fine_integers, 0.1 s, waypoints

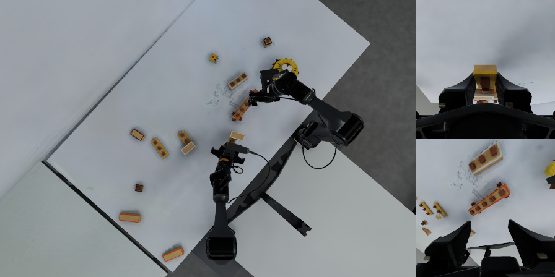R 264 -239 132, 8 32 -94, -55 -78 -31, 78. L 226 -23 65, 20 -55 -81, 93 38 -3, 31. Camera 284 52 1340, 3 -3 -100, -75 -66 0
26439,-23869,13199,-26842,8226,284,7828,22586,-2274,6469,14412,21605,-4979,3124

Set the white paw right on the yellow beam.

25395,-21068,11866,-26090,10011,1166,7924,19981,-5646,4373,15158,20831,-5195,0
